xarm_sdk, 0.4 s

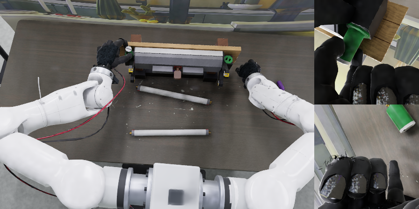R 565 -347 52, 8 -25 -97, -96 -28 0, 61, tips -23 -116 208, -14 -192 202, 2 -128 109, 15 -127 98, 24 -125 89. L 516 187 293, 42 -82 -39, 89 45 0, 18, tips -9 144 189, -4 166 183, -18 123 105, -6 123 92, 0 126 80. Camera -41 48 1253, 34 1 -94, 7 -100 1
right.set_servo_cartesian([565.2, -347.0, 51.9, -179.8, -15.0, -73.5])
right.set_gripper_position(573)
right.move_thumb(-23.5, -116.3, 208.1)
right.move_index(-13.8, -192.3, 202.3)
right.move_middle(2.3, -128.3, 109.4)
right.move_ring(15.1, -127.2, 97.9)
right.move_little(24.3, -125.1, 89.4)
left.set_servo_cartesian([516.4, 186.7, 292.8, -179.8, 67.2, 117.1])
left.set_gripper_position(167)
left.move_thumb(-8.7, 143.9, 189.3)
left.move_index(-3.9, 165.5, 183.4)
left.move_middle(-18.2, 122.7, 104.9)
left.move_ring(-6.2, 123.0, 92.4)
left.move_little(-0.3, 126.0, 80.1)

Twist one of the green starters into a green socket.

right.set_servo_cartesian([565.3, -346.9, 52.0, -179.9, -15.1, -73.5])
right.set_gripper_position(589)
right.move_thumb(-23.1, -116.2, 208.3)
right.move_index(-13.4, -191.9, 202.3)
left.set_servo_cartesian([516.3, 188.7, 290.0, -181.0, 66.2, 103.1])
left.set_gripper_position(0)
left.move_thumb(-8.8, 144.0, 189.4)
left.move_index(-4.0, 165.7, 183.5)
left.move_ring(-6.0, 123.0, 92.6)
